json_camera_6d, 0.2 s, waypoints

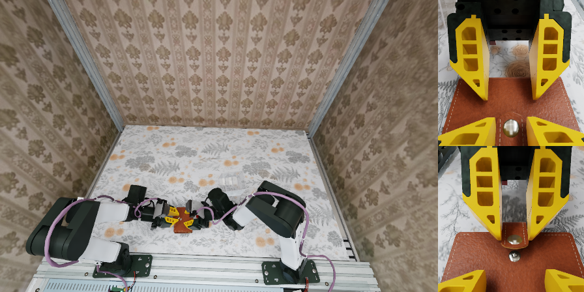R -132 298 801, -92 27 27, -3 -77 64, 39. L -178 293 794, 92 23 30, 2 76 -65, 20. Camera 837, 1 -65 -76
{"right": {"position": [-0.132, 0.298, 0.801], "rotation": [-0.380, -0.580, -0.721, -0.033, -0.770, 0.637], "gripper": 0.039}, "left": {"position": [-0.178, 0.293, 0.794], "rotation": [0.383, -0.611, -0.693, 0.025, 0.757, -0.653], "gripper": 0.020}}

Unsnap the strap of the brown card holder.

{"right": {"position": [-0.127, 0.304, 0.805], "rotation": [-0.398, -0.591, -0.702, -0.024, -0.758, 0.652], "gripper": 0.040}, "left": {"position": [-0.194, 0.291, 0.790], "rotation": [0.399, -0.612, -0.683, 0.023, 0.751, -0.660], "gripper": 0.018}}
